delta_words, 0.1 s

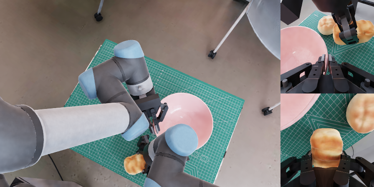R 6 889 82, -32 94 -10, 29 0 -96, 46. L 47 860 187, 28 75 -60, -95 16 -25, 6. Camera 951, 0 94 34, 100 0 0

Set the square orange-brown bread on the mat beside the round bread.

R down 17 near 1 tipaway 0 close 40 L right 0 close 6
